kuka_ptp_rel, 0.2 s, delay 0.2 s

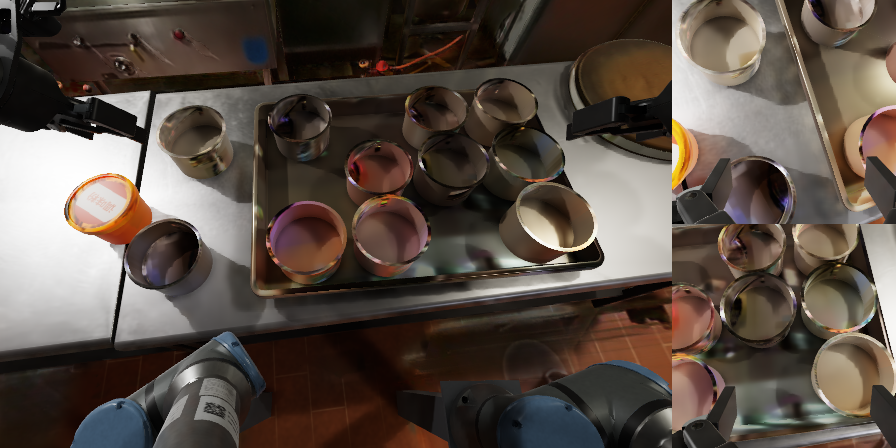R joints -73 -55 -113 -75 81 16, 379 -367 423, 47 -2 -88, -3 -100 0, 88. L joints -55 -64 -109 -86 69 43, 414 319 383, 35 -19 -91, -20 -97 13, 87. Camera 78 -4 766, 44 0 -90, -1 -100 0

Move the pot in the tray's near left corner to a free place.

L: PTP_REL {A1 -8.55, A2 -8.91, A3 0.18, A4 -1.59, A5 -0.64, A6 1.04}
